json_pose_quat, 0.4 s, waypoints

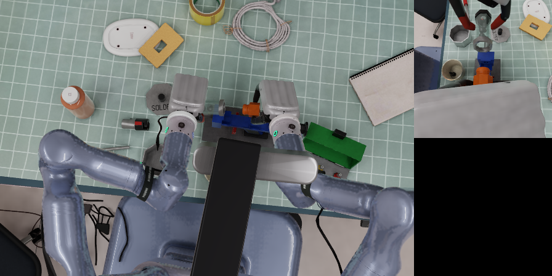R 433 -68 226, -8 51 -85, 100 3 -8, 31, tips -13 69 146, -28 114 143, -27 76 81, -46 82 80, -63 89 75. L 428 55 211, -1 -38 -93, 100 3 -2, 31, tips 13 69 143, 28 116 141, 26 80 79, 43 82 74, 61 89 69. Camera 141 7 1386, 18 2 -98, 13 -99 0
{"right": {"position": [0.433, -0.068, 0.226], "rotation": [0.219, -0.678, -0.683, -0.159], "gripper": 0.031, "thumb": [-0.013, 0.069, 0.146], "index": [-0.028, 0.114, 0.143], "middle": [-0.027, 0.076, 0.081], "ring": [-0.046, 0.082, 0.080], "little": [-0.063, 0.089, 0.075]}, "left": {"position": [0.428, 0.055, 0.211], "rotation": [0.131, 0.682, 0.705, -0.141], "gripper": 0.031, "thumb": [0.013, 0.069, 0.143], "index": [0.028, 0.116, 0.141], "middle": [0.026, 0.080, 0.079], "ring": [0.043, 0.082, 0.074], "little": [0.061, 0.089, 0.069]}}

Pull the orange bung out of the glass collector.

{"right": {"position": [0.436, -0.138, 0.230], "rotation": [0.218, -0.683, -0.679, -0.157], "gripper": 0.000}, "left": {"position": [0.428, 0.056, 0.210], "rotation": [0.131, 0.684, 0.704, -0.139], "gripper": 0.000, "thumb": [0.013, 0.068, 0.143]}}
